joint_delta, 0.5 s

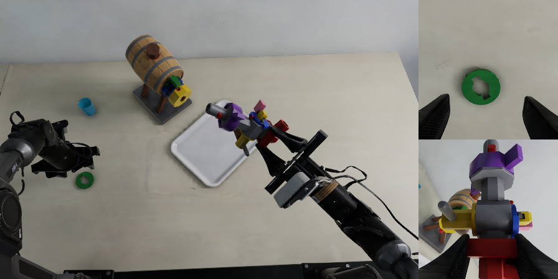R joints 12 64 -18 -40 -51 -17, 271 -131 299, 74 67 6, 43 -53 73, 42. L joints 11 103 -58 -2 49 -5, 308 353 72, 5 -1 -100, 29 -96 2, 71. Camera 2 -4 857, 44 -1 -90, -3 -100 0

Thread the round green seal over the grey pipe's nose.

R463459555351407507486 L498506503508512500501
